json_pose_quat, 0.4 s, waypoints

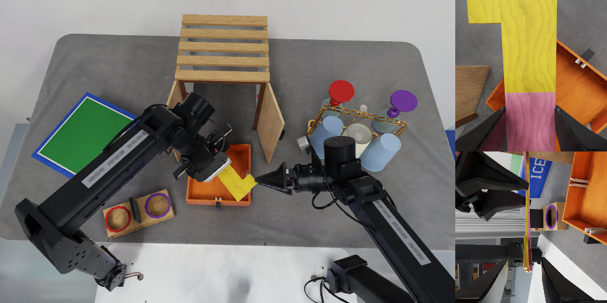R 209 -79 206, 4 94 -33, 11 -34 -94, 29. L 263 29 183, 0 -44 -90, -59 73 -35, 42. Camera 1 1 855, 40 0 -92, 2 -100 1
{"right": {"position": [0.209, -0.079, 0.206], "rotation": [0.575, -0.816, -0.032, -0.049], "gripper": 0.029}, "left": {"position": [0.263, 0.029, 0.183], "rotation": [0.069, 0.301, -0.927, 0.213], "gripper": 0.042}}

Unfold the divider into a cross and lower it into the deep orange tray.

{"right": {"position": [0.216, -0.060, 0.199], "rotation": [0.574, -0.816, -0.027, -0.058], "gripper": 0.000}, "left": {"gripper": 0.020}}
